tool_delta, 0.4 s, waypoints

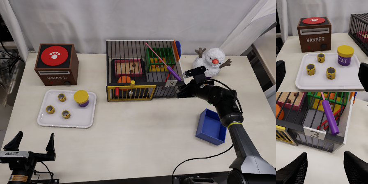R 276 629 392, -15 77 62, 93 -11 36, 50. L -297 664 167, -1 22 98, 100 7 -1, 100. Camera 867, 9 87 48, 99 -10 0

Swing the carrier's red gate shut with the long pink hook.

R530519551514489492491
